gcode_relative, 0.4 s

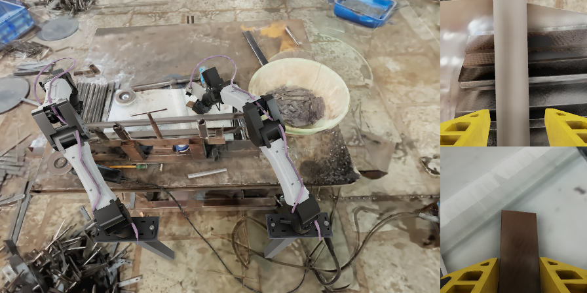R 525 67 33, 33 59 -74, 91 -41 7, 31. L 438 588 53, -3 43 -90, 100 5 -1, 44. Camera -187 -44 849, 52 1 -85, -2 -100 -3

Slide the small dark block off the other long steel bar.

T1 G91 G1 X-0.4 Y-0.1 Z0.0 A0.0 B0.0 C0.0 S0.0
T2 G91 G1 X0.0 Y0.0 Z0.0 A0.0 B0.0 C0.0 S43.9
